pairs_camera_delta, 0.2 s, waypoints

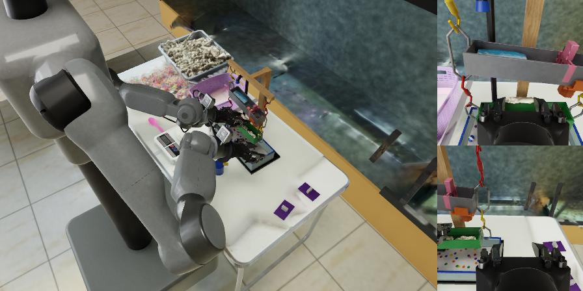R 151 21 1113, 70 4 71, 55 59 -59, 59. L 107 -113 1254, 74 -2 67, 55 60 -59, 57. Camera 1059, 0 -63 -77

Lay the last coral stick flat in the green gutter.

R: position x=+2 y=-1 z=+0 rotation rx=+0.3 ry=+0.0 rz=-0.2 grip=-1 | L: position x=+2 y=+5 z=+3 rotation rx=+0.0 ry=+0.0 rz=-0.1 grip=-6
